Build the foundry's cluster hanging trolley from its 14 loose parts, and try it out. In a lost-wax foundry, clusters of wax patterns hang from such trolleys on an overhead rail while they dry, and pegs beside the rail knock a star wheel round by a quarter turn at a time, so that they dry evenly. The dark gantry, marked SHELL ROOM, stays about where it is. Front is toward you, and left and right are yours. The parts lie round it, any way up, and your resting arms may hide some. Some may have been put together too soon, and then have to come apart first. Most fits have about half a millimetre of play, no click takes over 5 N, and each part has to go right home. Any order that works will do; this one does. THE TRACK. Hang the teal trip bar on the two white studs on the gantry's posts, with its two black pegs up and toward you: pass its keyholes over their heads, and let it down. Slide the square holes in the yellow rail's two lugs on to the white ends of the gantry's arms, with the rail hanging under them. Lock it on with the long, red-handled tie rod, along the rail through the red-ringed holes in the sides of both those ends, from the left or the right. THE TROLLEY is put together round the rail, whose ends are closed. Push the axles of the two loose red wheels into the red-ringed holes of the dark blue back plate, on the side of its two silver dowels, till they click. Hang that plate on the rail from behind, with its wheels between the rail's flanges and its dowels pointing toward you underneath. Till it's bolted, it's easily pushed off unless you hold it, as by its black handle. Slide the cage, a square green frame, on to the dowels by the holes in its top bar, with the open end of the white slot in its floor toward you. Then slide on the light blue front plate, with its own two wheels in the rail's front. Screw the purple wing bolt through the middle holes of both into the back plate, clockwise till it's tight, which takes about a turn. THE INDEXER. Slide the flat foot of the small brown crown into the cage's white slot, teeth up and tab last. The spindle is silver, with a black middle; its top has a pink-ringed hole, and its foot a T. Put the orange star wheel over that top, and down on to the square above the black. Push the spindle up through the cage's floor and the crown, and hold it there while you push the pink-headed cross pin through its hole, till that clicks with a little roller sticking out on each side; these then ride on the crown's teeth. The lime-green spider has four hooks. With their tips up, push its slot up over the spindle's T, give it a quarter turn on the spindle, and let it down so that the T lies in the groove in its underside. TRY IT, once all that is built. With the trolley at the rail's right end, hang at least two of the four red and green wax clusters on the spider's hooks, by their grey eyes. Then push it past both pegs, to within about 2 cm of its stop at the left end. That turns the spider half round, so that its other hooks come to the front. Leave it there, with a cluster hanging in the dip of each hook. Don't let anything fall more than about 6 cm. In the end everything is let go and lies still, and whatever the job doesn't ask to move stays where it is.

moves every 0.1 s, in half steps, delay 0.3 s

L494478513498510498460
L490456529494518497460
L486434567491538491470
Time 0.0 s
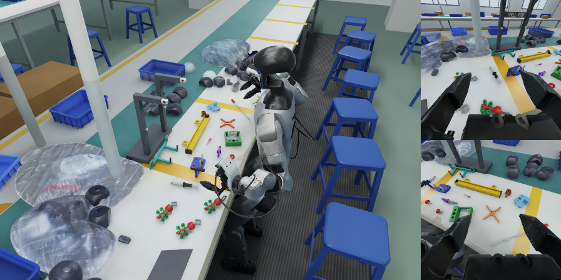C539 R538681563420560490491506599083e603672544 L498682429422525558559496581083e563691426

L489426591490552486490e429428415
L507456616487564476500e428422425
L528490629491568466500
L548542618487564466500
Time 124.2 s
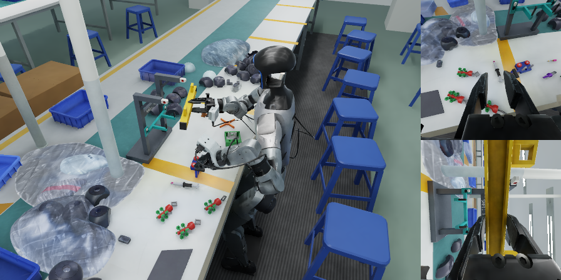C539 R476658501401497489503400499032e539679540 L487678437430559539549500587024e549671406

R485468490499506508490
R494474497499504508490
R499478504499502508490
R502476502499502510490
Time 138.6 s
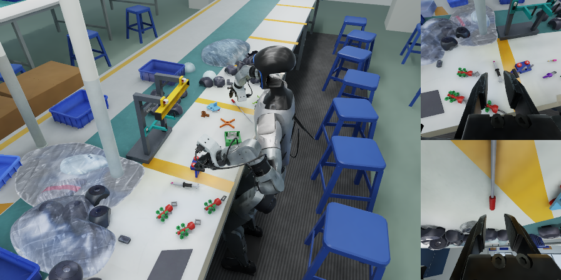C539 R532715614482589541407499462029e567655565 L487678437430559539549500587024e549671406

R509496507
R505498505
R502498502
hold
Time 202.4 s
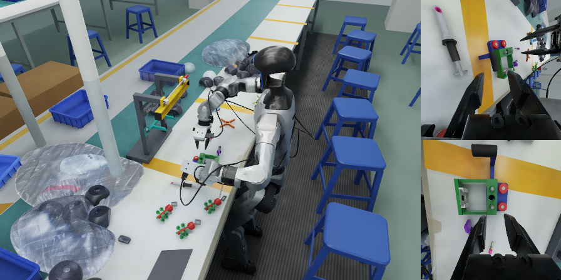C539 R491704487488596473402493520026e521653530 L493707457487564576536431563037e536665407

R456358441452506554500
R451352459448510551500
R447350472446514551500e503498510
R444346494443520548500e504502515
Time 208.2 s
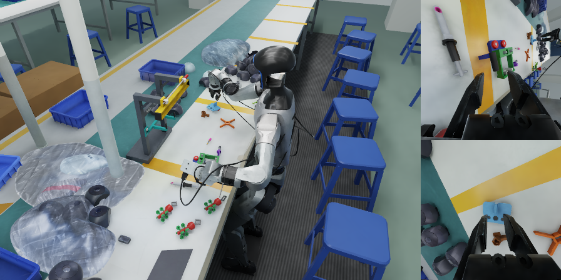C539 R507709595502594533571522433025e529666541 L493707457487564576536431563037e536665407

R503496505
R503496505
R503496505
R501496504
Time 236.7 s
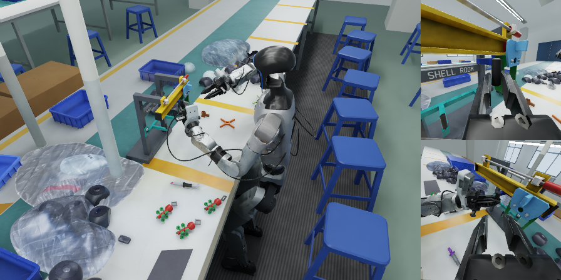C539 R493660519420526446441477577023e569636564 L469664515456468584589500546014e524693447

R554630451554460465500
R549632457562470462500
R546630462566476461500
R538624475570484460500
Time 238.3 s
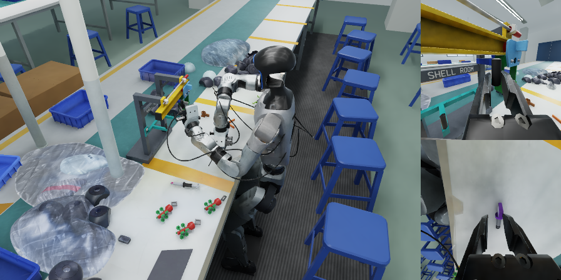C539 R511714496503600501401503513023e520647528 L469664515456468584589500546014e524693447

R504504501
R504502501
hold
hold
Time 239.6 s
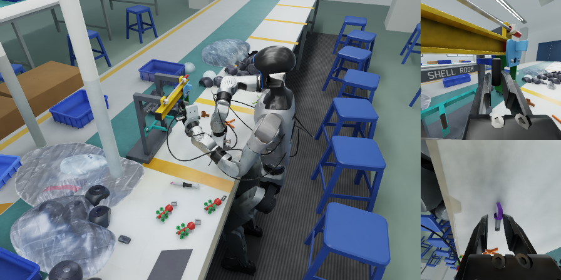C539 R509716495505599513401504512023e519646518 L469664515456468584589500546014e524693447

R491506505
R493504507503500505477
R493504507503500505477
R487504508503500507489
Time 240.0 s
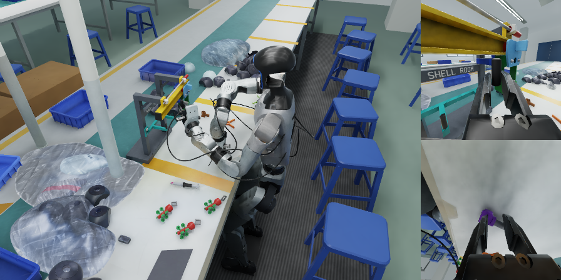C539 R512721495510598515401509512023e519649515 L469664515456468584589500546014e524693447

R495502505
R495500505
R495500503
hold
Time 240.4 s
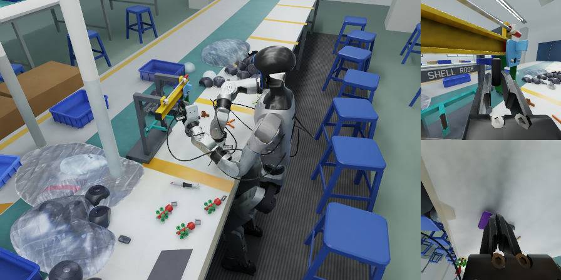C539 R511722495509598515401507512000e519650515 L469664515456468584589500546014e524693447

hold
hold
hold
R500490500
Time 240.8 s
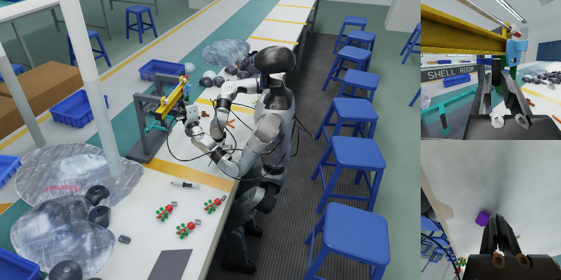C539 R511722496508598516401506512000e519650515 L469664515456468584589500546014e524693447

R502482500
R506474501498500500500
R510474499
R512474504492500499540
R513476508490500501540
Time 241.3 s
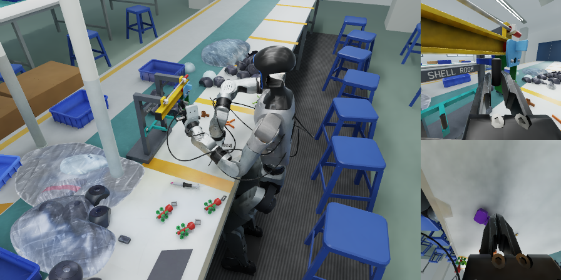C539 R510720496507598516401505513000e519649516 L469664515456468584589500546014e524693447

R518476513488498500530e502472543
R524478514486498500510e506472545
R528480518484498502500
R529482522482498501500
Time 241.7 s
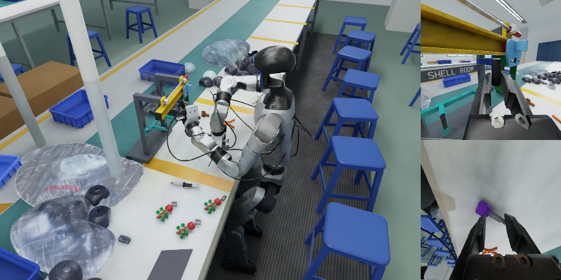C539 R510716499506599513401504513034e519646522 L469664515456468584589500546014e524693447

R523488509488496500500
R515492494492496499500
R508498487
R505498491
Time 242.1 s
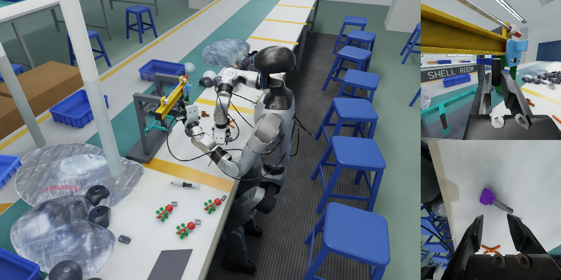C539 R513713504504600505401503514039e521642530 L469664515456468584589500546014e524693447

R505498493
R505498493
R503498494
hold
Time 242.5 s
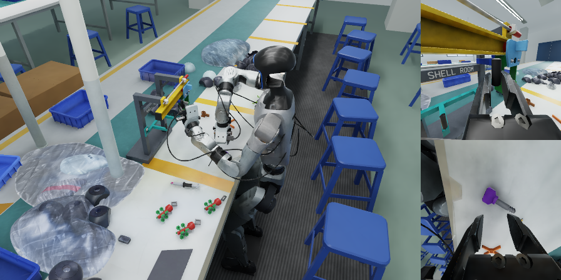C539 R514713503504600504401504512039e521641532 L469664515456468584589500546014e524693447

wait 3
R498500500500488500500
R496502499500476502500
R492504503501460504500
R491506505503452505500
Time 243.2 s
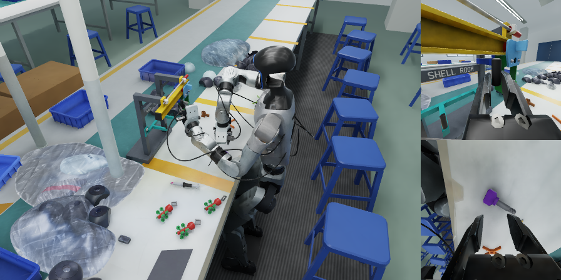C539 R515712503505600503401505512039e521641532 L469664515456468584589500546014e524693447

R489506505503448505495
R489508505503448505495
R489508505503448505500
R489508505503446507500
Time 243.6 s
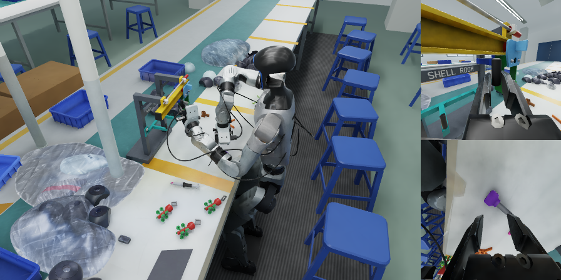C539 R514712502504600503401504490038e521639531 L469664515456468584589500546014e524693447

R490508503503446505500
R491508505503446505500
R491506505503446505500
R491506505503446505500
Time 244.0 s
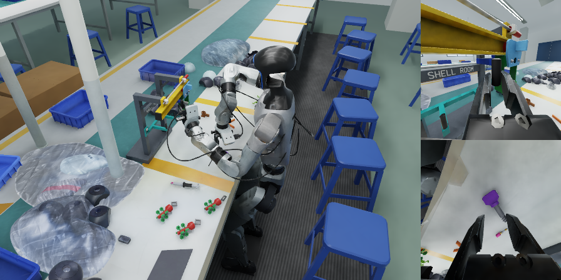C539 R513713501501600504408502461035e521636530 L469664515456468584589500546014e524693447

R491506507503450505500
R491506507503452505500
R493506507504460503500
R493506507504466503500
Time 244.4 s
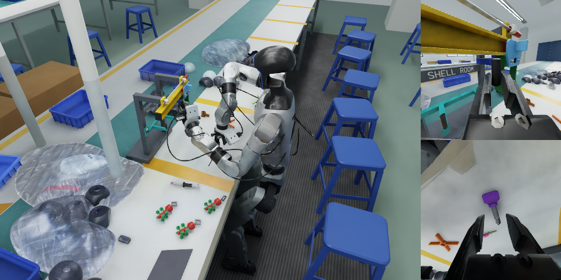C539 R512714501497600504427500432035e521634529 L469664515456468584589500546014e524693447

R493504507504480503500
R493502507504490503500
R495502509
R495502509
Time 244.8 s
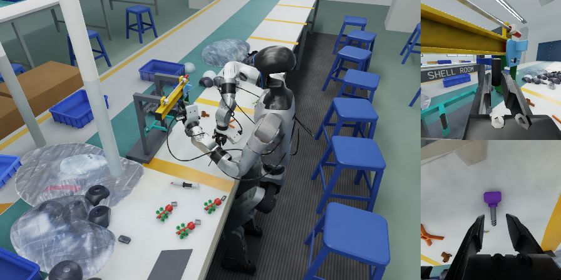C539 R512715500496600503441500419035e522634528 L469664515456468584589500546014e524693447

R495500509
R495500509
R495500507
R497500506
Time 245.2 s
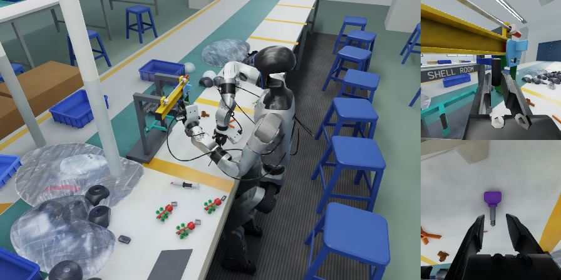C539 R511715500496600503443500418035e522633528 L469664515456468584589500546014e524693447

hold
hold
hold
hold
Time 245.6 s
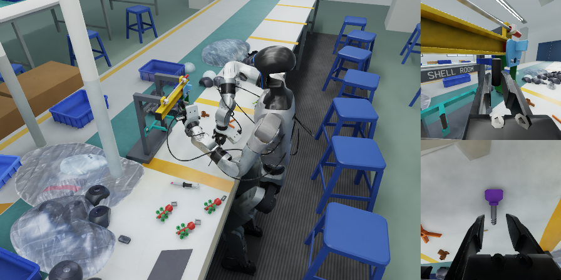C539 R511715501495600504444501417035e521634528 L469664515456468584589500546014e524693447

R502512500502498500500
R504524501504496499500
R504534501
R500534502
R498528502
R498522502
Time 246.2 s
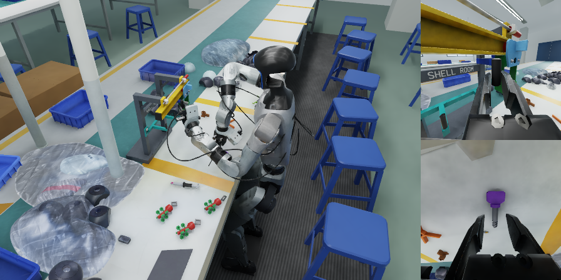C539 R512717501496600506445503416035e521635527 L469664515456468584589500546014e524693447

R498512500
R500508500
R502504498500500500465
R502504498500500500465
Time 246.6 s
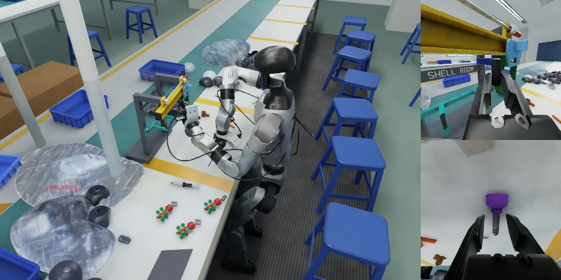C539 R511721502496600506445503416035e520638526 L469664515456468584589500546014e524693447

R504504499500500500479
R504502499498500498489
R502502498500500498489
R504502499500500498489
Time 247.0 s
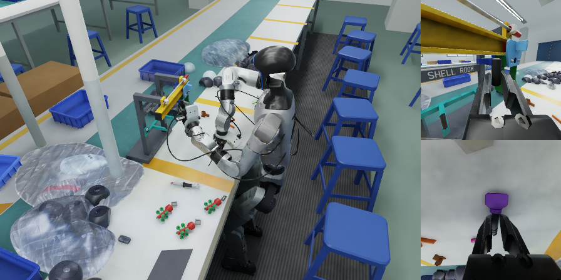C539 R511722502495600506445503416012e520639526 L469664515456468584589500546014e524693447

hold
R502502498
R504502499
R504502499
R502502498
R504502499
R504502499
hold
R502490500
R500476500
R489464523500492502490
R482458542500484502490
R473474575500470500490
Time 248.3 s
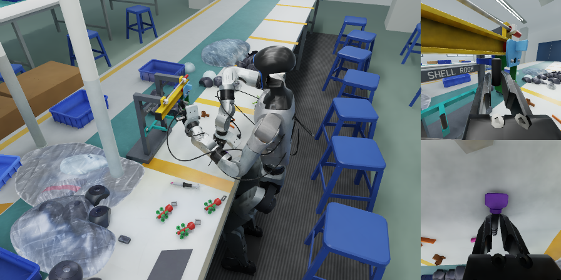C539 R511721502495600507445503416012e520638527 L469664515456468584589500546014e524693447

R464488596502462500490
R460498607502460498490
R462500610504460499490
R465500604504462499490
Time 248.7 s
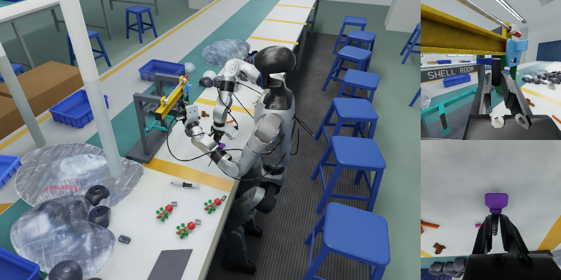C539 R506715513493600505456501410012e524632534 L469664515456468584589500546014e524693447

R465498600504464499490e517520539
R466502596504468501490e511530534
R462504594504470503490
R469514560504478503490
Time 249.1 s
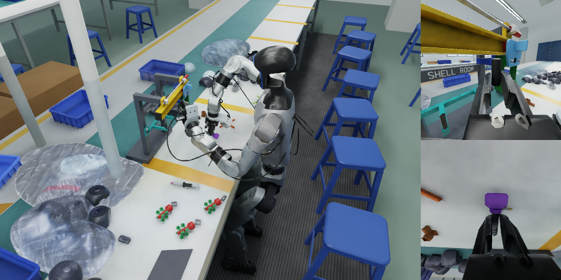C539 R500716527493600503474501403012e526633540 L469664515456468584589500546014e524693447

R480526538504488503490
R491520517
R492504513
R491494509
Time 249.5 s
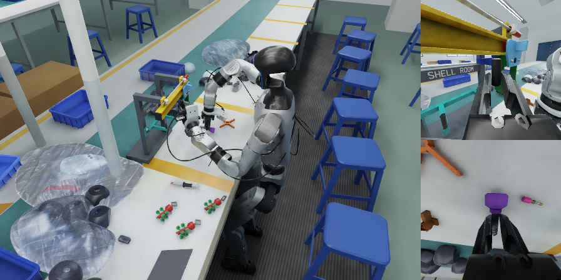C539 R496719540493600502490501401012e527638544 L469664515456468584589500546014e524693447

R493496507
R493496507e503504507
R493496507
R493494503
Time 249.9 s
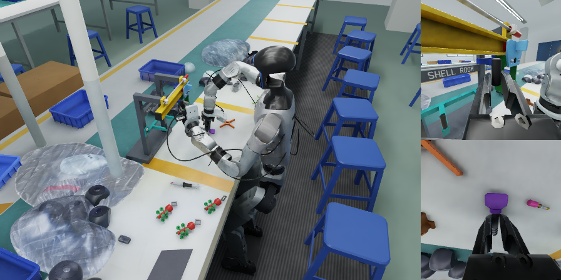C539 R496721540493600502491502400012e527640543 L469664515456468584589500546014e524693447

R496496501
hold
hold
hold
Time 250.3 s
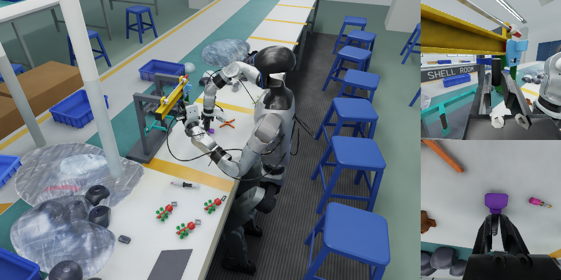C539 R495721541492600503491502400012e527641544 L469664515456468584589500546014e524693447

hold
hold
hold
R502502502
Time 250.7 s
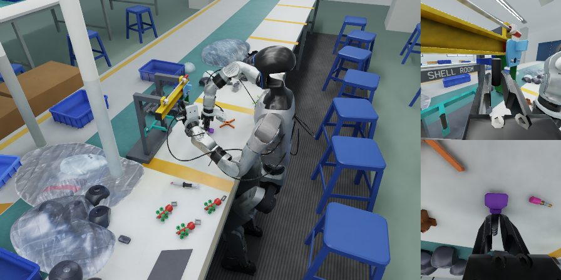C539 R495720541492600503491502400012e527641544 L469664515456468584589500546014e524693447

R499504504
R499508504
R500510502500502500490
R502512498
R502512498
R500508498
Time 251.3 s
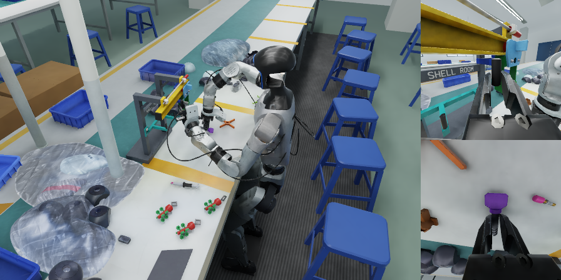C539 R495721542491600504490503400012e527641544 L469664515456468584589500546014e524693447

R500500500
hold
hold
hold
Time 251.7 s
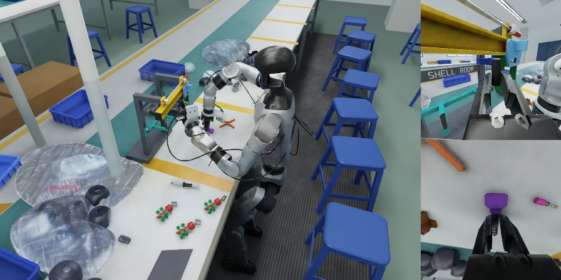C539 R495722542491600504490503401012e527642544 L469664515456468584589500546014e524693447

R500500500500500500540
R500500500500500500540
R502500500500500500533
R500500500500500500513
hold
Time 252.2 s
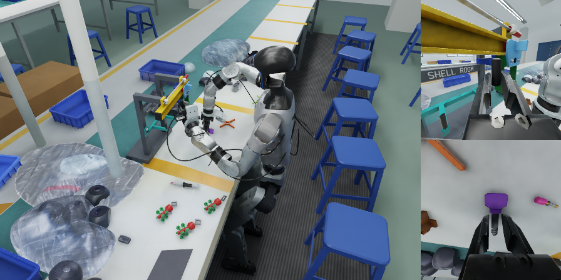C539 R495722542491600504490503401029e527642544 L469664515456468584589500546014e524693447

hold
hold
hold
hold
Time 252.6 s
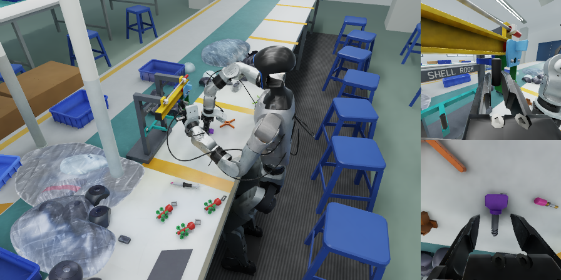C539 R495722542492600504490503401051e527642545 L469664515456468584589500546014e524693447

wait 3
R506500499502500516500
R512498500502500531500
R517498494502500543500
R513498482502496545500
R513498480501496547500
R513496480501496547500
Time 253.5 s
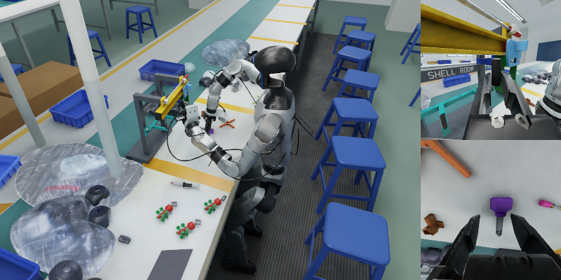C539 R497721544481598505488503401051e531640549 L469664515456468584589500546014e524693447

R512494484501496549500
R512492486503496549500
R512490486501496549500
R512488486501496549500e541554522
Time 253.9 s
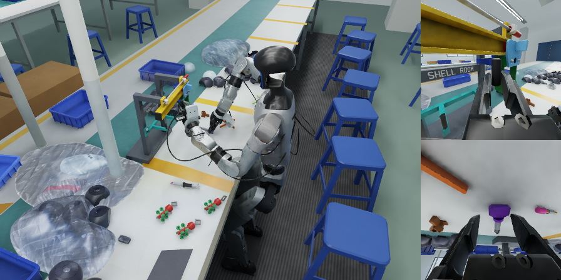C539 R499722544456590508487502401051e539642557 L469664515456468584589500546014e524693447

R508488487499498532500e530538514
R496486485497496520500
R490484484497496510500
R499494490
